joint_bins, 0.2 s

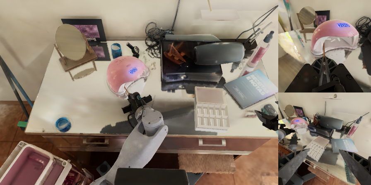R joints 11 33 -11 -120 65 33 31, 355 -394 229, 74 30 -59, 39 -92 2, 82. L joints 79 -96 -57 -82 -23 15 67, 525 96 22, 79 46 -41, 50 -87 0, 3. Camera 13 5 860, 53 5 -84, 3 -100 -4

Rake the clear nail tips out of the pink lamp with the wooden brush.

128 128 128 128 128 128 128 254 103 111 117 169 130 111 138 0
